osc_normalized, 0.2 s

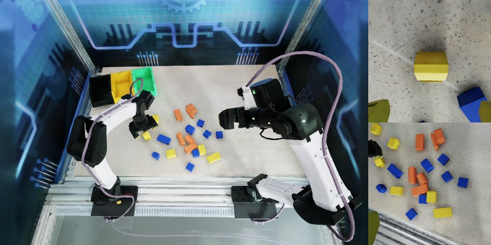R 194 -181 356, 50 37 -78, 31 -92 -24, 93. L 281 188 71, -1 0 -100, 55 -84 -1, 69. Camera -159 -27 943, 49 3 -87, 1 -100 -3

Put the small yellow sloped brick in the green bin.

[0.000, 0.000, 0.000, 0.000, 0.000, 0.000, -1.00, 0.000, -0.004, 0.006, 0.000, 0.000, 0.000, -0.48]
